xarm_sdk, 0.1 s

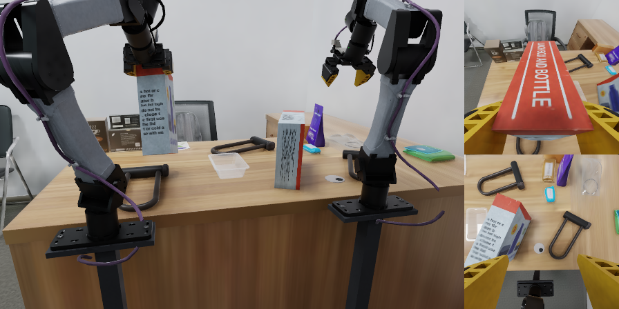R 274 -377 316, 48 0 -88, -1 -100 0, 93. L 299 220 353, 82 -12 -56, -11 -99 5, 74. Camera -604 174 372, 93 -20 -30, -21 -98 0
right.set_servo_cartesian([273.6, -377.0, 316.1, -180.0, -28.4, -0.6])
right.set_gripper_position(850)
left.set_servo_cartesian([298.6, 219.7, 353.0, 175.3, -55.6, -2.7])
left.set_gripper_position(674)

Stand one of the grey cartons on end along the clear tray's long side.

right.set_servo_cartesian([273.6, -376.9, 316.2, -180.0, -28.4, -0.6])
left.set_servo_cartesian([313.0, 195.0, 374.4, 164.2, -66.5, 12.5])
left.set_gripper_position(297)
